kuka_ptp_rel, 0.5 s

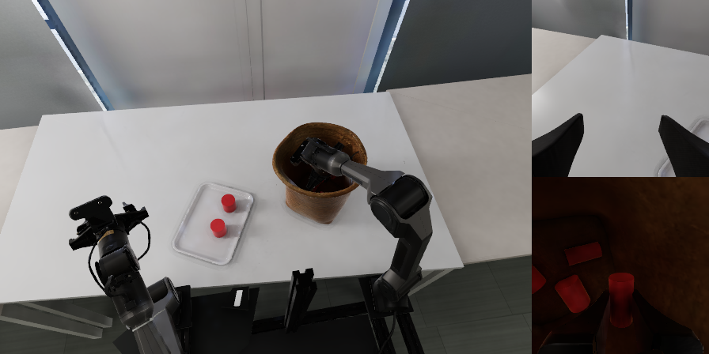R joints 35 104 -71 -29 60 3, 354 -189 112, 30 -33 -90, 63 -64 44, 23. L joints 27 28 -34 2 43 -2, 172 393 280, 75 44 -50, 46 -88 -10, 79. Camera -182 21 972, 53 -1 -85, -6 -100 -2

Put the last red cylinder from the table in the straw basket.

R: PTP_REL {A1 0.42, A2 4.64, A3 2.59, A4 -4.19, A5 -2.61, A6 -1.32}
R: GRIP(0.0)
L: GRIP(80.0)
